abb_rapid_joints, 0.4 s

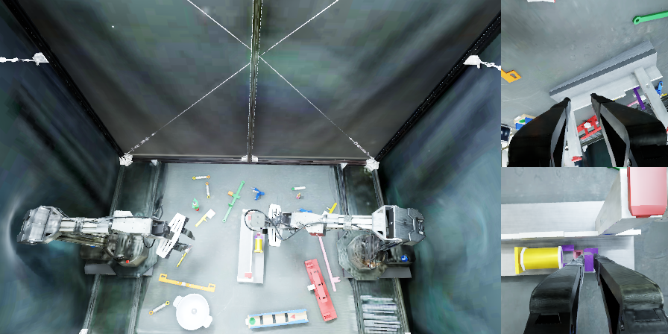R joints -11 -1 29 0 29 -9, 76 -47 117, 10 51 -86, 100 -4 9, 7. L joints 2 -38 50 1 51 -151, 7 214 168, 1 -45 -89, 88 -41 22, 18. Camera -219 19 1244, 45 -2 -89, 1 -100 2
T_ROB_R: MoveAbsJ [-11.3,-0.6,29.0,-0.1,29.4,-8.8], vmax, fine, tool0;
T_ROB_R: g_MoveTo 7.4;
T_ROB_L: MoveAbsJ [2.4,-37.8,49.7,0.6,51.4,-151.0], vmax, fine, tool0;
T_ROB_L: g_MoveTo 18.2;

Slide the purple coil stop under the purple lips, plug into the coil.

T_ROB_R: MoveAbsJ [-10.8,0.4,28.8,-0.2,29.1,-8.2], vmax, fine, tool0;
T_ROB_R: g_MoveTo 0.0;
T_ROB_L: g_MoveTo 18.4;
